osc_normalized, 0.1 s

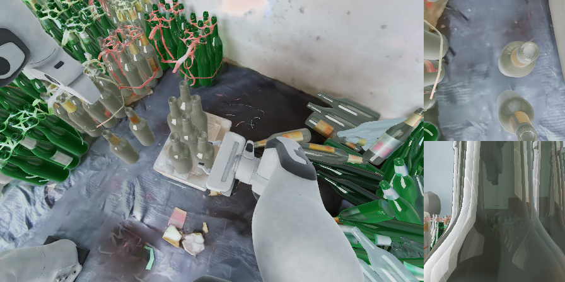R 479 -140 262, 6 100 0, 100 -6 0, 66. L 492 249 405, 0 1 -100, -20 -98 0, 51. Camera 269 -223 866, 39 12 -91, 30 -95 0

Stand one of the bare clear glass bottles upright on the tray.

[-0.001, -0.003, -0.006, -0.001, 0.000, -0.006, -0.59, 0.000, 0.000, 0.000, 0.000, 0.000, 0.000, -0.33]
